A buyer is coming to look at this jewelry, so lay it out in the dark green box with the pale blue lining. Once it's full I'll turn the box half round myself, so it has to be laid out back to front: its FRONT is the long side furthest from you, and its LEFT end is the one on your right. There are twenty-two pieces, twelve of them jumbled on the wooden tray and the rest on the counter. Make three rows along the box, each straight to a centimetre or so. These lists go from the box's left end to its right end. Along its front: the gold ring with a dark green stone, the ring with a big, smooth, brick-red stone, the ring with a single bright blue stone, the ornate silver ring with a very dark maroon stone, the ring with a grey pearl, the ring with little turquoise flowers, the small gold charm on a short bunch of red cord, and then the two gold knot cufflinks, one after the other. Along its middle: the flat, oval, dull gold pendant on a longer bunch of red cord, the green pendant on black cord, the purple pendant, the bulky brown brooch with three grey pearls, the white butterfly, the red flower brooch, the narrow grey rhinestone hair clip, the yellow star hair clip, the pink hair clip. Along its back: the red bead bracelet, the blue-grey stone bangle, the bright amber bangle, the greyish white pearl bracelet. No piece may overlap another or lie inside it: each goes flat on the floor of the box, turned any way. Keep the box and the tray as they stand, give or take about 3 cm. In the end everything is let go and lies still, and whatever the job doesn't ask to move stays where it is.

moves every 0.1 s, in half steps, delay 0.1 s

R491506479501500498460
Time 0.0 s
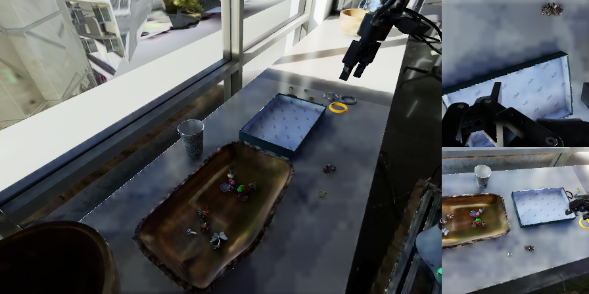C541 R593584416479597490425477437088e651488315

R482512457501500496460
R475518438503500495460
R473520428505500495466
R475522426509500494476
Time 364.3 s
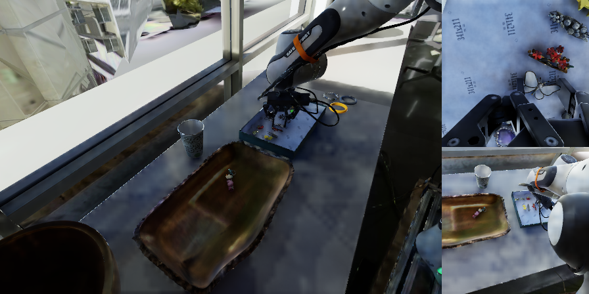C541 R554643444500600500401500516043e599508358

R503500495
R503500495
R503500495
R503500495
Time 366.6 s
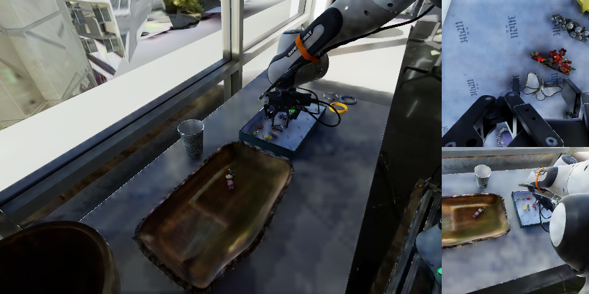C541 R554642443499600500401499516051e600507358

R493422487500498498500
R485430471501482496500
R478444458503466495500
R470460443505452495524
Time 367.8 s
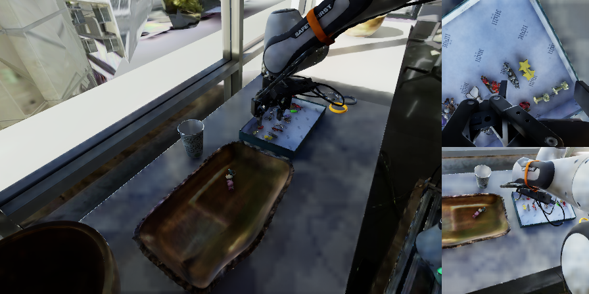C541 R537624420498600498410497456076e607497345

R469494435505442495500
R469494437505442497500
R467496438505444497500
R467498438505444497500
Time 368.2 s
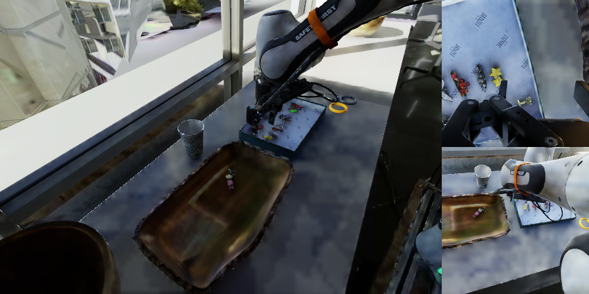C541 R532623411498600497424497435076e608496343

R465498438505444497500
R465500438507444496500
R466502440507444496500
R466502440507442496500
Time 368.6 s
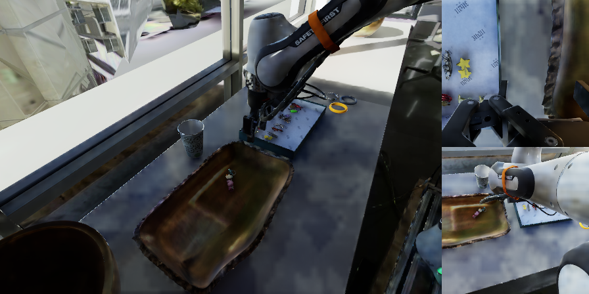C541 R524622399499600497448497414076e607496340

R464504441505442497500
R464504441506442499500
R462506443506444499500
R462508443508444498500
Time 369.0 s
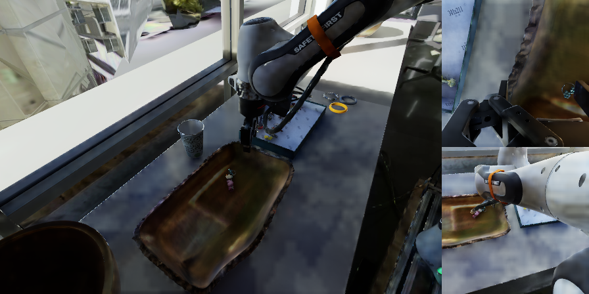C541 R518622389499600497475497403076e606495338

R460510443508444498500
R458512444508444498500
R456516444506444499500
R470516466506460499500
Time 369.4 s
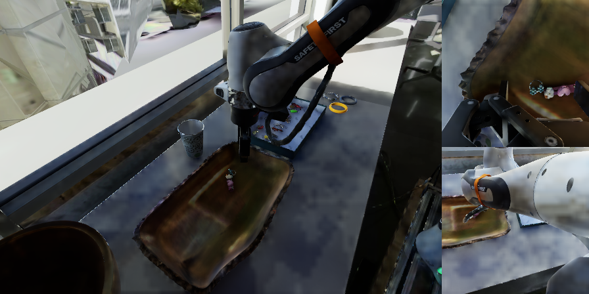C541 R513622380499600497499497400076e605495336

R469520472506462499500
R468522479506464499500
R466524477506464499500
R468522487508474498500
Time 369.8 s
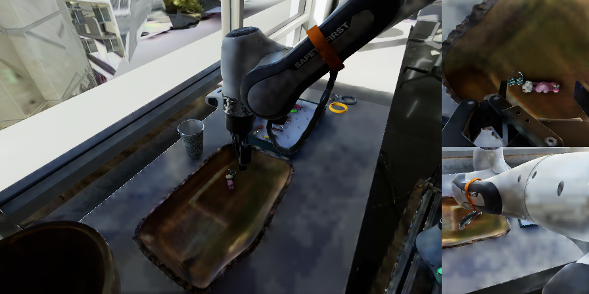C541 R510623373500600497519497402076e604496335

R467522491508478500500
R466522496506480501500
R466522496506482501500
R465522498506482501500
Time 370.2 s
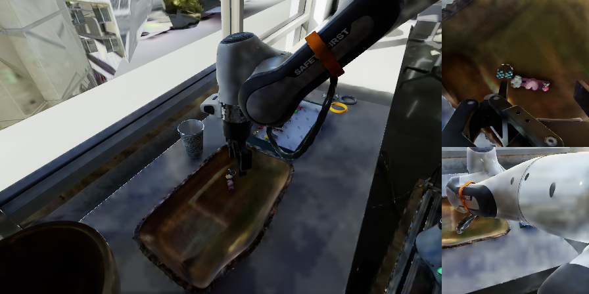C541 R508624369501600497531497405076e603496335

R465522498506484501500
R467522497507484503500
R467522497507484503500
R469520501507486503500
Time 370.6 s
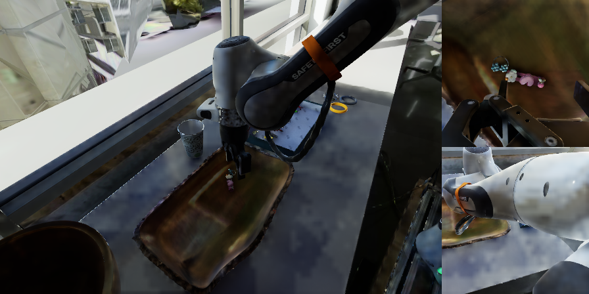C541 R507625367501600497537497407076e602497335

R471518507507492503500
R472516511507494503500
R474516512507496503500
R474516512507496503500
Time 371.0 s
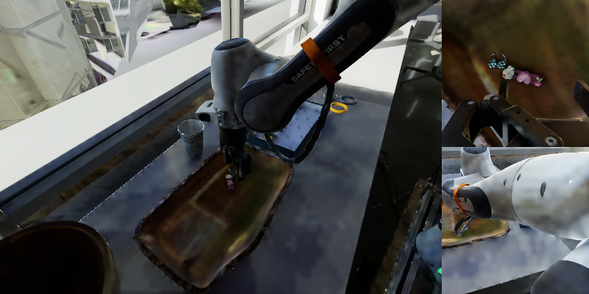C541 R506626366501600497540496408076e601497335

R474516512507498503500
R478514509507498503500
R485512507
R493506506
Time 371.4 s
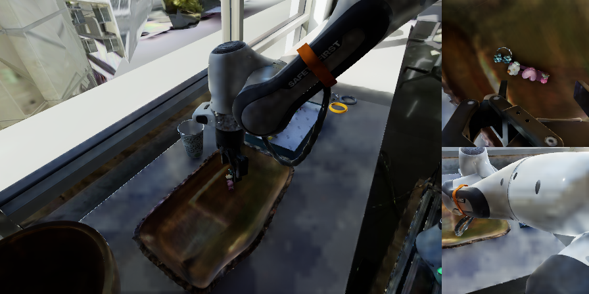C541 R504627367500600499542499409076e599498336

R499500504
R501496504
R502494501
R504496499
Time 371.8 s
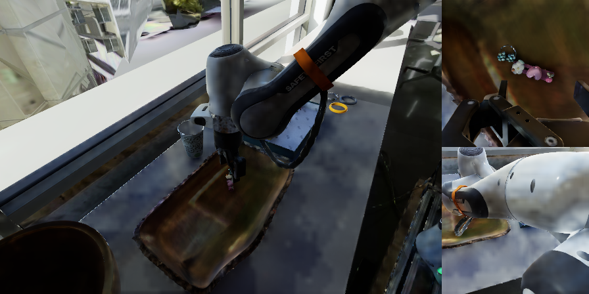C541 R503628368500600500542500409076e598499336

R504496499
R503496497
R504496499
R504498499
R504498499
R504498499
R502518500500504498500
R500536502500508498500
R500538502500506498500
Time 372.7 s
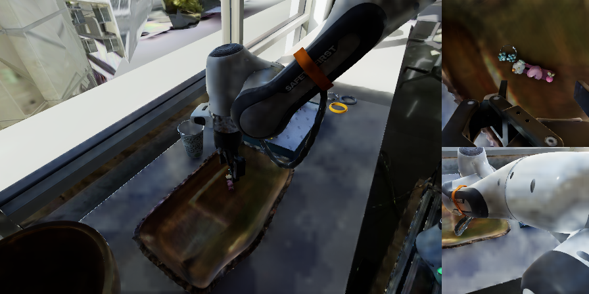C541 R503628368500600500540500408076e598499336

R499550502500506500500
R494552501498506500500
R494550501498506500500
R494546501500506500500
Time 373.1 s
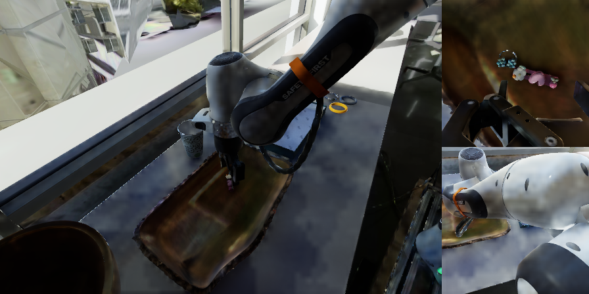C541 R503633368501600500538500407076e596500337

R494534501
R492530500
R492528500
R494526501
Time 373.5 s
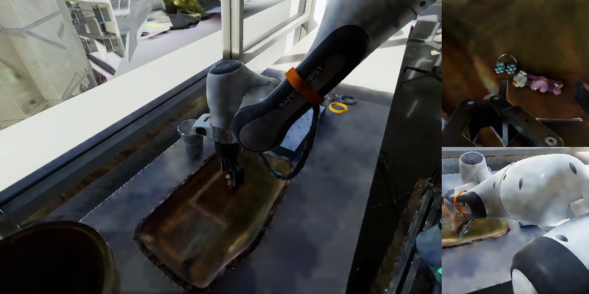C541 R503637368501600500536500407076e594502338

R494526501
R494526501
R496524501
R498522500
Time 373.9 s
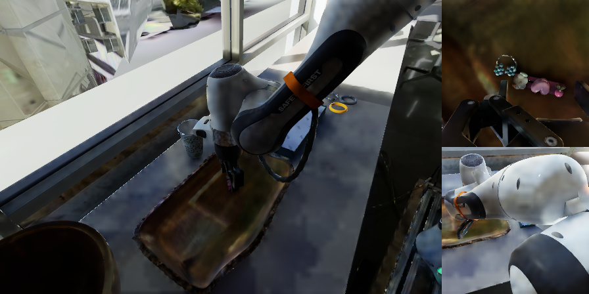C541 R503639368501600500536500407076e593503338

R498518500
R498516500
R498514500
R498514500
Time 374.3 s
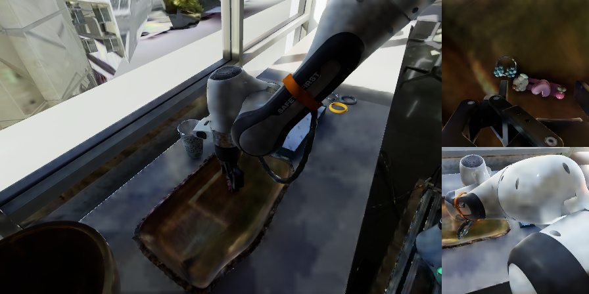C541 R503640368501600500536500407076e592503339

R498512500
R498510500
R498504500
hold
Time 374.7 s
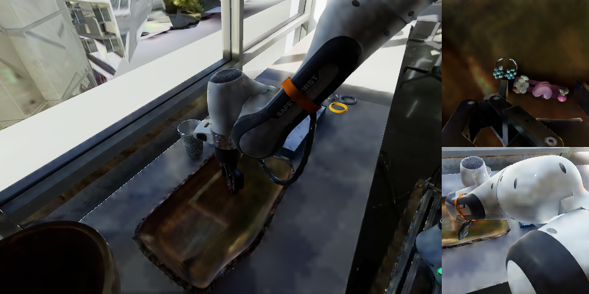C541 R503641368501600500535500406076e592504339

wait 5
R500496500
R504496499
R504496499
R504496499
R504496499
R504496499
R504496499500500500460
R504496499500500500460
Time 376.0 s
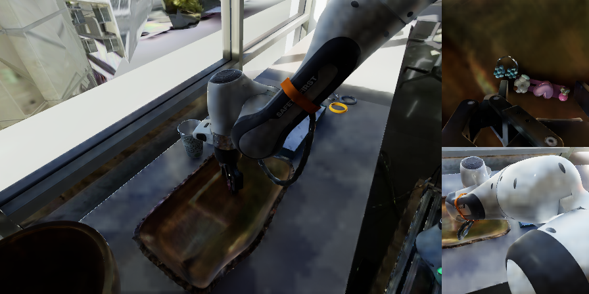C541 R502641368500600500535500406073e591504339

R504496499500500500460
R506498499500500500460
R508502498498500499460
R507502496498500499460
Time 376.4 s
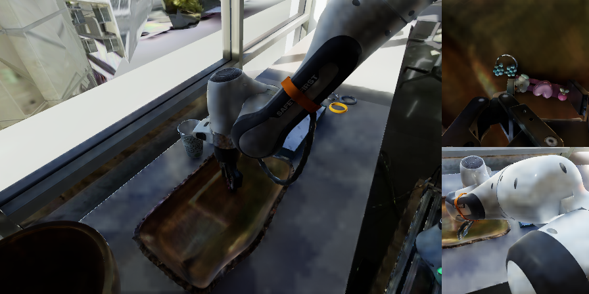C541 R502641368500600500535500406061e592504339

R507502496
R505502497
R503500497
hold
hold
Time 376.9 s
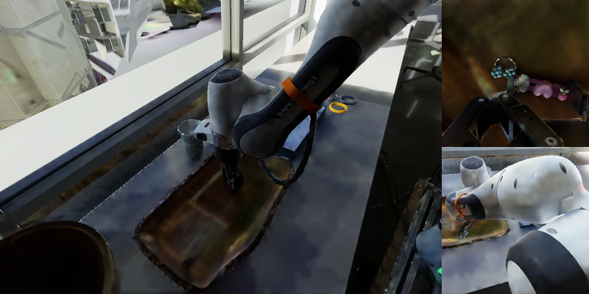C541 R503641368501600500535500406061e592503339

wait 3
R501474498
R501450498
R500428498
R500416498
R502422501500514502490
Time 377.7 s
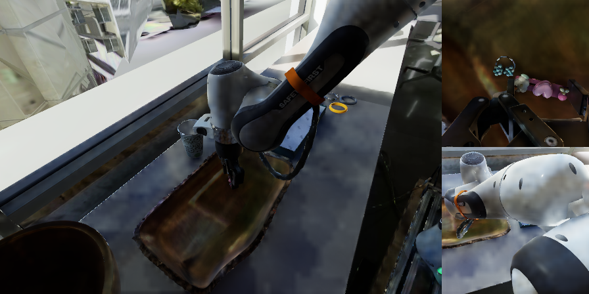C541 R504634368501600500535499406061e595501337

R506436507500530502490
R512454518500544502490
R519468528500550500490
R527478535500554500490
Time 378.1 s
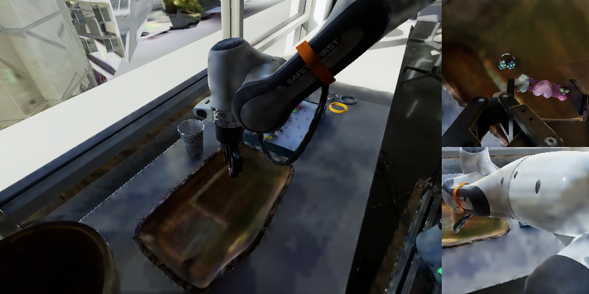C541 R505624370500600500519500402061e600498335

R529484538500556500490
R529488538500556500490
R529488538500556500490
R529490538500556502490
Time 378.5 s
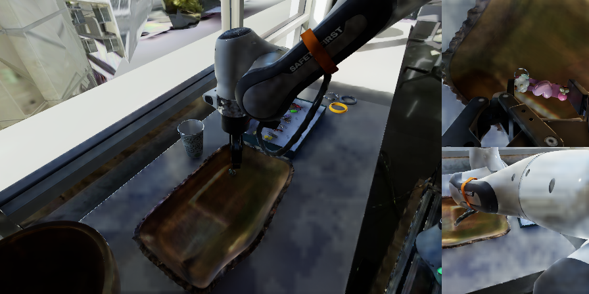C541 R508622376501600500496500400061e602496336

R529490538500558502490
R529492538500558502490
R529494538500558500490
R529496538500556500490
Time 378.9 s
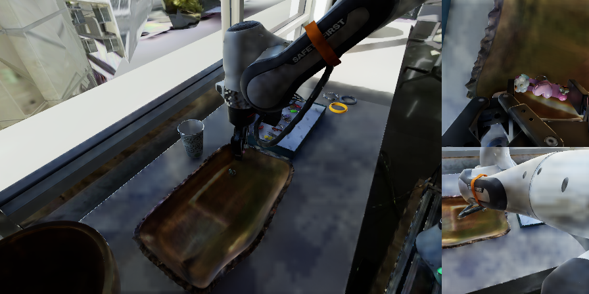C541 R513621383500600500465500406061e605495336

R530498540500556500490
R530498540500556500490
R530500540500556500490
R529500538500556502490
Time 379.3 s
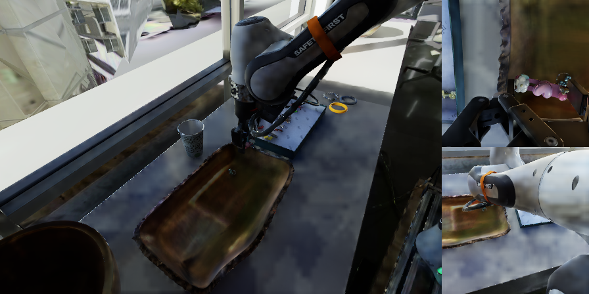C541 R517621389501600500444500417061e606495337

R529500538500558502490
R527502539500558502490
R528502541500556502490
R526504541502556501490
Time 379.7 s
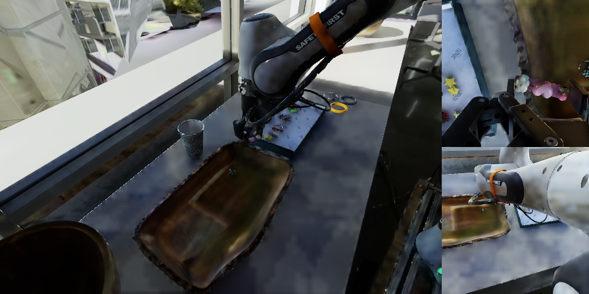C541 R522621395501600499423500436061e607495338

R526506541502556501490
R524508542502558501490
R524510542502558501490
R522514544502556501490
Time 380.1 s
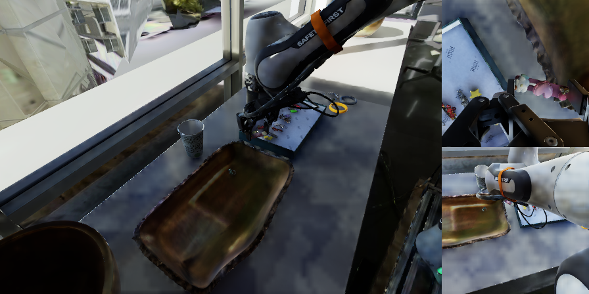C541 R527621401501600499409501459061e608495339

R522516544502556501490
R521520546502556501490
R519524547502558501490
R517528547502558501490
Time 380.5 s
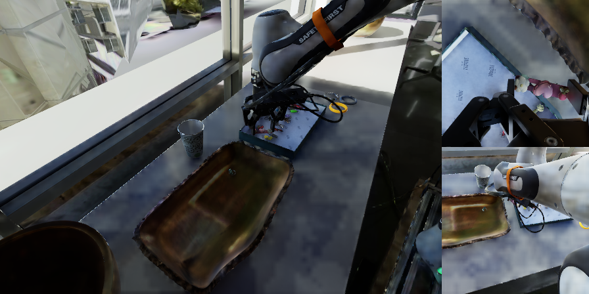C541 R532621406501600499401501485061e608495340

R514532550502556501490
R505528540505540503490
R501530539505538503490
R498530535505536503490
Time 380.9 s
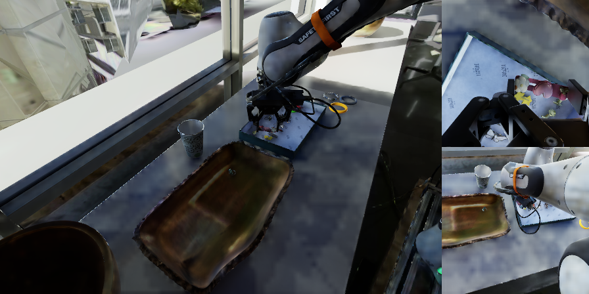C541 R536624411501600498400501510061e608496341

R498530535504536501490
R497526531504526501490
R495526530504522501490
R490526529505522503490
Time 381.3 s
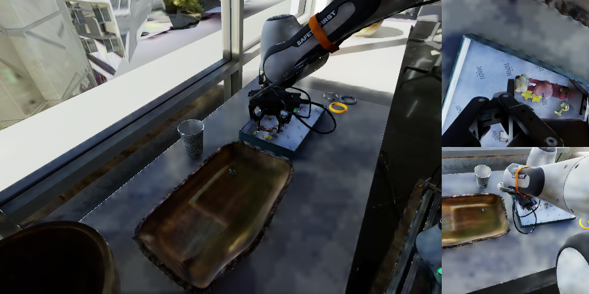C541 R538626413501600498403502525061e607497342

R490528529505524503490
R492528528504524501490
R492530528504524501490
R490526527506520501490
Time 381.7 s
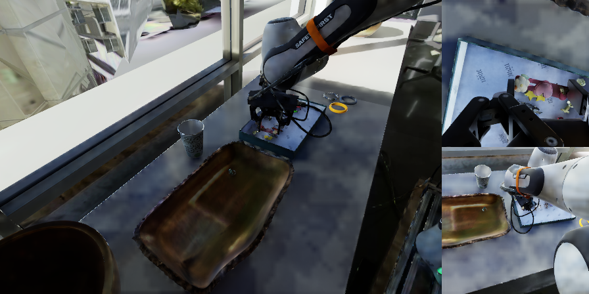C541 R539628415501600497406501534061e606497343

R487520525506514501490
R487516522506508501490
R487512522504506501490
R487512522504504501490
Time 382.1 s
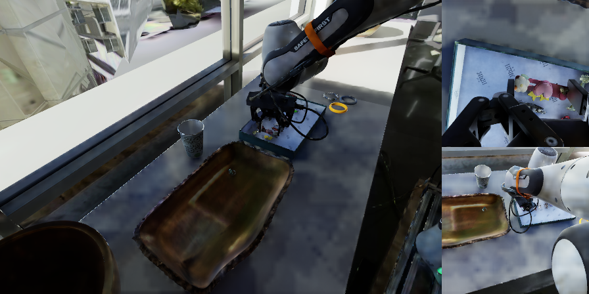C541 R539630415501600498408502539061e605498344

R484512520504504501490
R486510518
R489508513
R494506508
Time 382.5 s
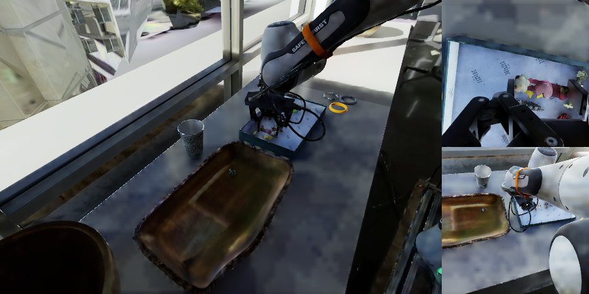C541 R538631418500600499408501540061e604499345

R497502503
hold
R499496496
R501496496
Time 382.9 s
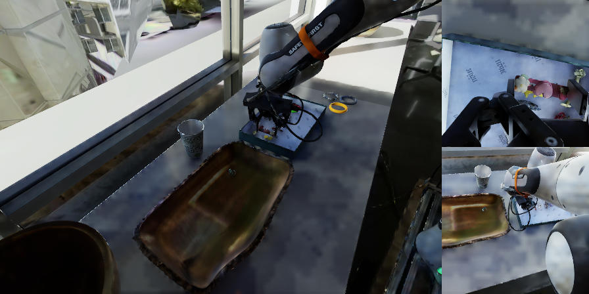C541 R537631418500600500409500541061e603499345

R501496496
R501496496
R503498495
R503498497
R503498497
R503498497
R503498495
R503498495
R501516496
R499532496
R499534496
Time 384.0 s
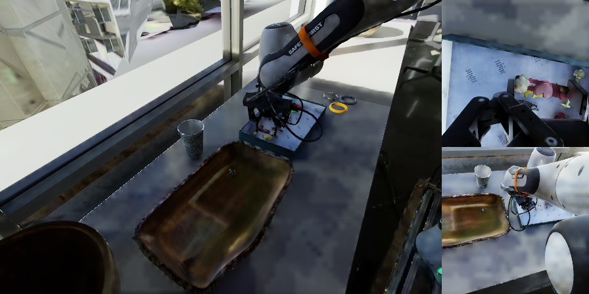C541 R537632418500600500409500541061e602499345

R498542499502500500490
R494546499
R494546501502500501490
R492542502
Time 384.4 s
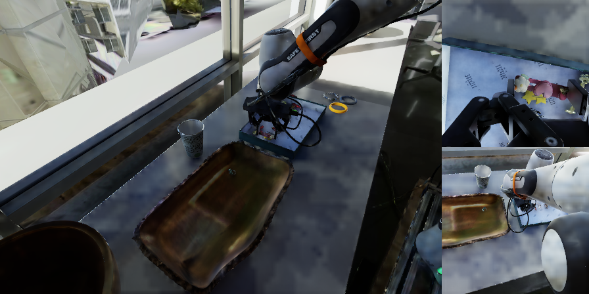C541 R537636417500600500409501541061e601501346

R494538501
R494534501
R494528499
R494526499
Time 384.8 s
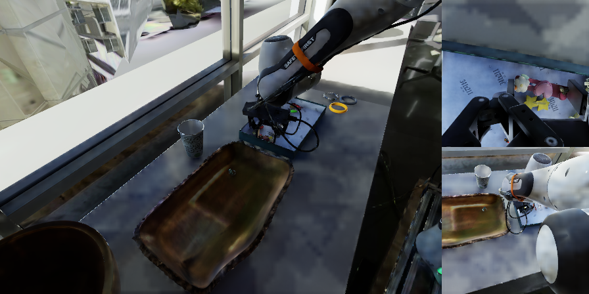C541 R537640418500600500409500542061e599502347

R494524501
R496524499
R498522499
R498520499
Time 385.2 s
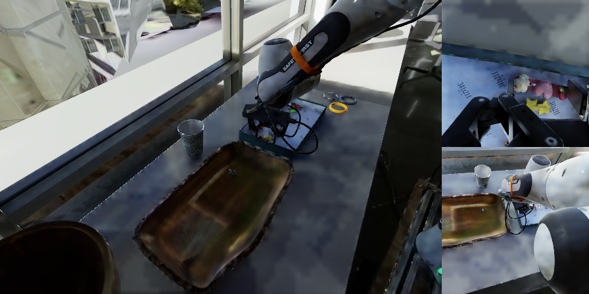C541 R537641417500600500409500542061e598503347

R498516499
R498514499
R498514499
R498512500
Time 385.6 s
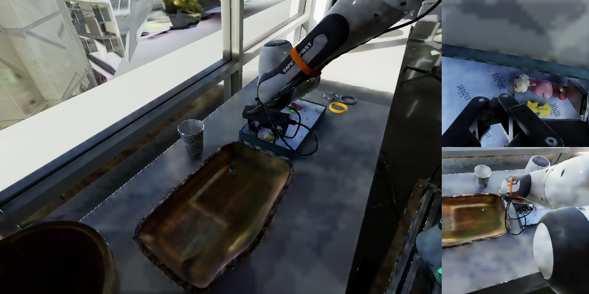C541 R537642417500600500409500542061e597503347

R500510502
R501504504
R501500504
R501500504
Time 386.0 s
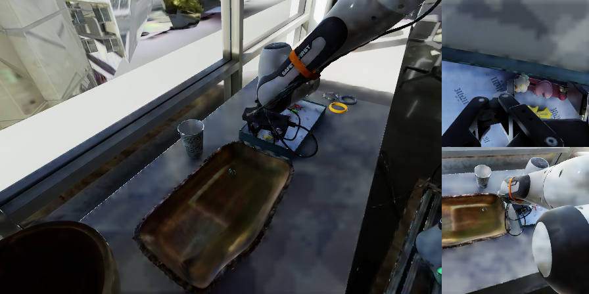C541 R537643417500600500409500541061e597504348

R501500504
R501500504
R501500504
R501500504
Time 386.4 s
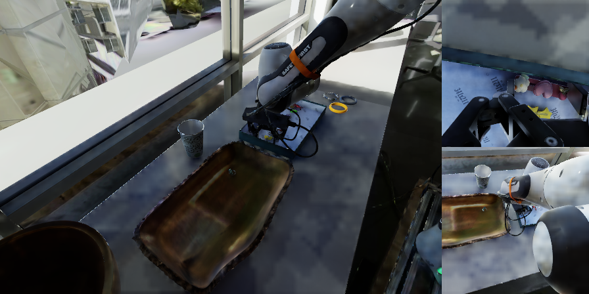C541 R537643417500600500409500541061e597504348

R501500504
R501500504
hold
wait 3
R497500497
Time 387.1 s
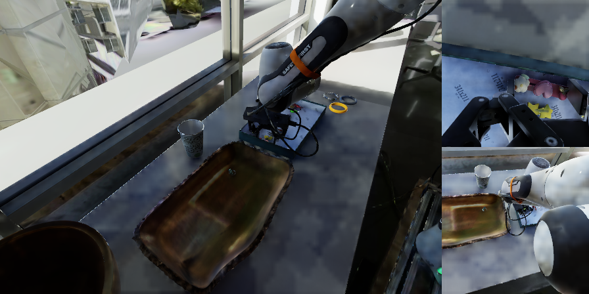C541 R537643418500600500409499541061e597504348

R497500497500500498514
R497500497500500498509
R497500497500500498509
hold
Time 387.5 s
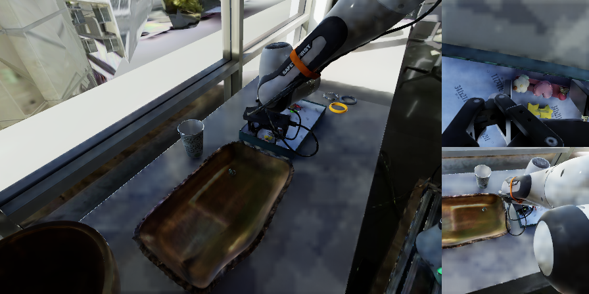C541 R537644417500600500409500541069e597504348

hold
hold
hold
hold
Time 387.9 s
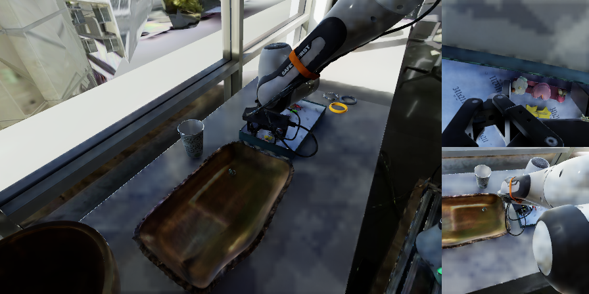C541 R536644417500600500409499541070e597504348

R504498501
R504498501
R504498501
R504498501
hold
R502476501
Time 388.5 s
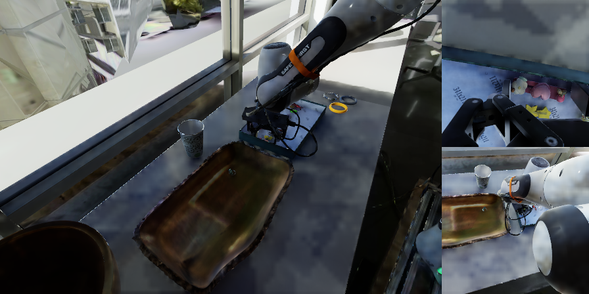C541 R537643417500600500409500541070e597504348

R502452500
R501430498
R503414495
R501408485499508502500
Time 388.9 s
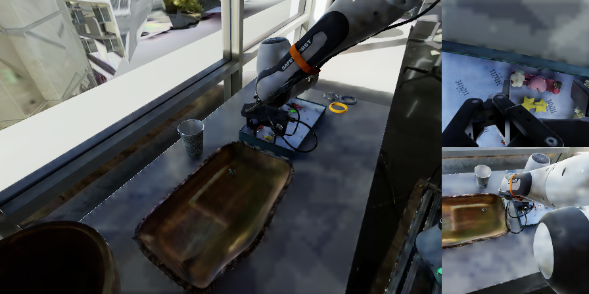C541 R536637418501600500409501541070e599502346

R497410480499516502500
R486420466500520502469
R478432456500522502469
R467446444500524502472
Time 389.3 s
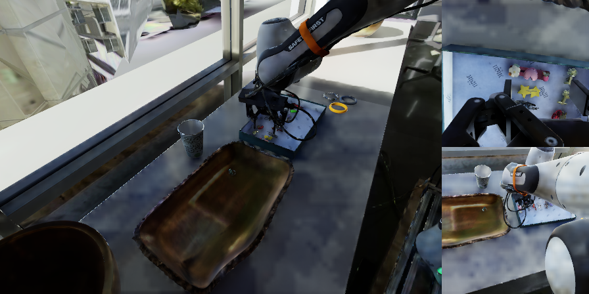C541 R535627416501600500413501548062e603498343

R463456439500524502483
R461466437500526500493
R461472437500526500500
R456478432500528502500
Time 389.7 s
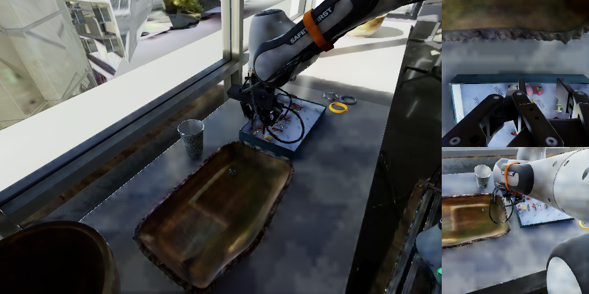C541 R528621408501600500420500560039e605496339

R448482428500530502500
R445484422500530502500
R459486440500522500500
R457492440500522500500
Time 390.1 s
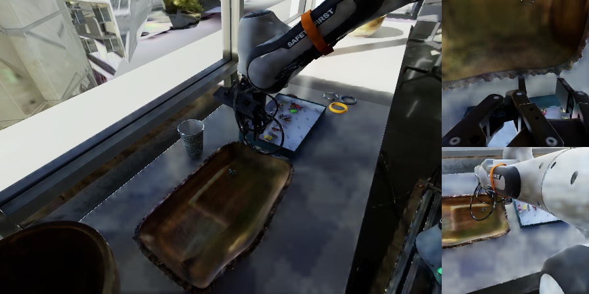C541 R520620398501600500430500571039e604496336

R455498439499526502500
R448504436499528502500
R454508445500522502500
R456514453500520500500
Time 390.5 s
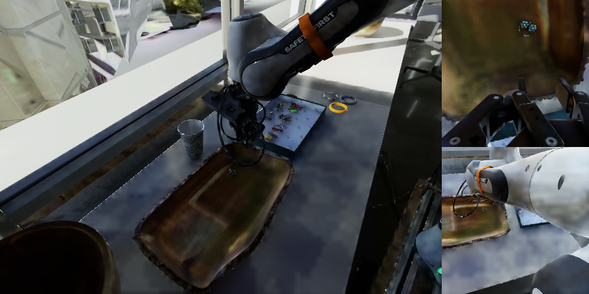C541 R513619388501600500441500581039e602496334

R462518461500518500500
R464520467500516502500
R472516478499512502500
R476516483499510502500
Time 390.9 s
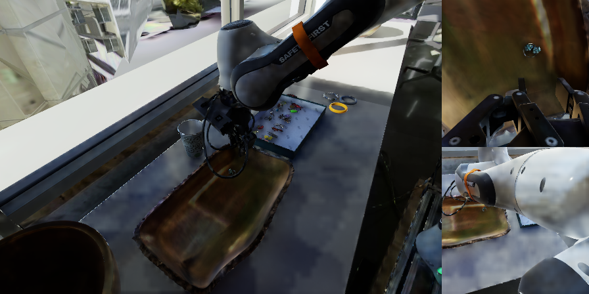C541 R509621383502600500447500585039e600497333

R478516487499508504500
R478518485499508504500
R476518483499508504500
R474518484499508506500
